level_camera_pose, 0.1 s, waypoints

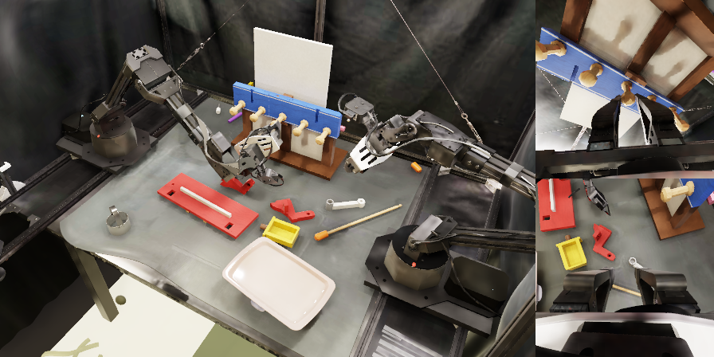R 197 641 745, -39 82 43, 72 -2 70, 24. L 19 697 981, 50 0 87, -71 57 41, 22. Camera 855, 0 68 74, 100 0 0
R549660436461582543572498570024 L505674495550500587429557541022

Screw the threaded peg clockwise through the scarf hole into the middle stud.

R549660436461582542572498570025 L505675496550500587428555542000
